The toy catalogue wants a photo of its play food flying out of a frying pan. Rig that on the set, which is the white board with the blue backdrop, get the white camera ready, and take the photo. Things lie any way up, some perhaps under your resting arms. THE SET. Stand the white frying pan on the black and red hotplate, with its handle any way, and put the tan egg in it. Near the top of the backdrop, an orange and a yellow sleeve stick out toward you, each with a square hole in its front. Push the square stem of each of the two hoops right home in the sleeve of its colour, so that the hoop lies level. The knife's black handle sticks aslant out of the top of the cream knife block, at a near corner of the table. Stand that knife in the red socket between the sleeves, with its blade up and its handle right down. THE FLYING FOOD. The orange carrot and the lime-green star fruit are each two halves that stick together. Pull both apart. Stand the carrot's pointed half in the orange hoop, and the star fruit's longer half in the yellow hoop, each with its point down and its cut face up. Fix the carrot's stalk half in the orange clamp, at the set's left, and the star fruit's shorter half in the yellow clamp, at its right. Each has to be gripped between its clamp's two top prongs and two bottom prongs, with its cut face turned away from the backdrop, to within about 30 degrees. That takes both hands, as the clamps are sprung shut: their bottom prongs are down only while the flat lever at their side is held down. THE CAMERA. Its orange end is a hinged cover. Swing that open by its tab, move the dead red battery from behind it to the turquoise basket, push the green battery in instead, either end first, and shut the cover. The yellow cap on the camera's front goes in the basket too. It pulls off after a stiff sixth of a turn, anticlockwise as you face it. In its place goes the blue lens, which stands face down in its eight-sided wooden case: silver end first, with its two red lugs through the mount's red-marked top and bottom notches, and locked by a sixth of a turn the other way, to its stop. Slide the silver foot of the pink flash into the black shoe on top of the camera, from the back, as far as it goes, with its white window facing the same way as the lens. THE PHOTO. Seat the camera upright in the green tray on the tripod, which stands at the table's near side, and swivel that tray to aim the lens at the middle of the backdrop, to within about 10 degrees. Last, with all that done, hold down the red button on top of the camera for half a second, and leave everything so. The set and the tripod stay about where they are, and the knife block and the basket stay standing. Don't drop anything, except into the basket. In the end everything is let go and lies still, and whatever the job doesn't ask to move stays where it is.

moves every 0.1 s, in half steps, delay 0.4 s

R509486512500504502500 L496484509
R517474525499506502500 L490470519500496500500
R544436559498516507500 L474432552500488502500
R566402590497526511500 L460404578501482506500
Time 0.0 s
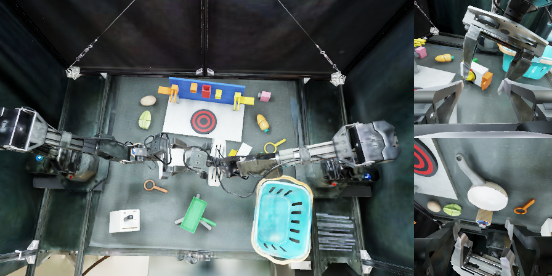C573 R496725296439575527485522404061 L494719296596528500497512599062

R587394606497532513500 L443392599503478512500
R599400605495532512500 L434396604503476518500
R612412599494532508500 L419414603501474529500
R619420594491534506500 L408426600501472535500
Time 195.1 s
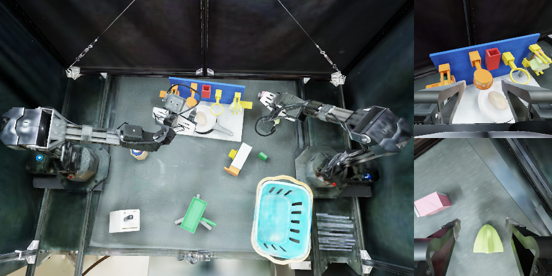C573 R581749354521594526580498440060 L488715345539551577411500545055

R513516493495502495500
R513516493497502495500
R511514495
R513514493497500495500
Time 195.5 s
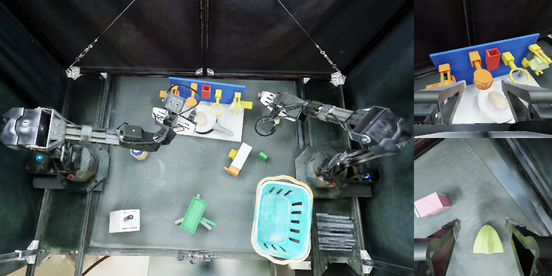C573 R581750354521594526580498441060 L488715345539551577411499546055

R513514493495500495500
R511514493497500495500
R513516493495502495500
R513514493495500495500
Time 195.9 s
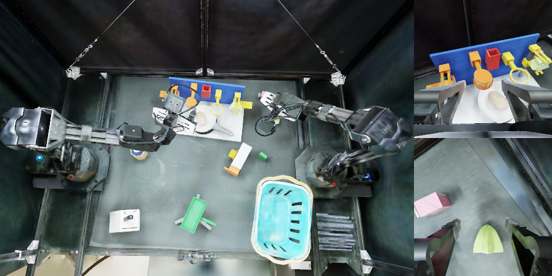C573 R581750354522594525580498440060 L487715345539551577411499546055

R511514493497500495500
R511514495497502495500
R511514493497500495500
R511514493497500495500
R511514493497500495500
R511516493495502495500
R513514493495502495500
R510518489495500495500
R509520485497500495500
R504526476495500495500
R500532469494500493500
R494534467494500493500
R493534465495498495500
R494534467495498495500
R494534467497498495500
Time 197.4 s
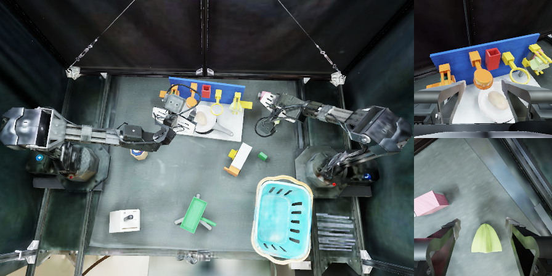C573 R580751352522594525579498439060 L487715345539551577411499546055

R496530468496498493500
R497528472496498493500
R502524477497498495500
R508522482497498495500
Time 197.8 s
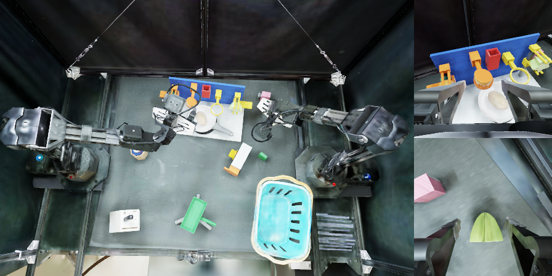C573 R577754348522595524579498439060 L487715345539551577411499546055

R509518487497498495500
R512518489496500493500
R512516489496500493500
R514516490496500493500
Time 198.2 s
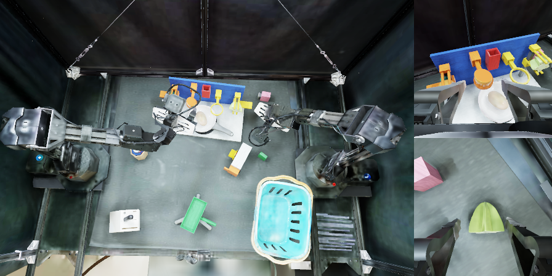C573 R575756345521595525580498440060 L487715345539551577411499546055

R512514491497498495500
R511514493497500495500
R512514491497498495500
R512514491496498493500
